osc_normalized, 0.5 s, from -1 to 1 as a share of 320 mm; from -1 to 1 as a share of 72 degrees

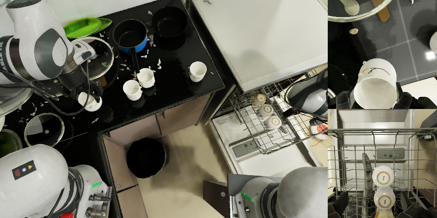R 372 -562 -146, -5 -4 -100, -40 91 -2, 89. L 295 314 97, -24 -3 -97, 8 -100 1, 66. Camera 66 -2 718, 32 6 -94, 7 -100 -4

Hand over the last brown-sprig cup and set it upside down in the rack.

[-0.022, 0.039, 0.393, 0.078, 0.015, 0.000, -0.99, 0.073, -0.365, 0.132, -0.278, 0.079, 0.058, 0.42]
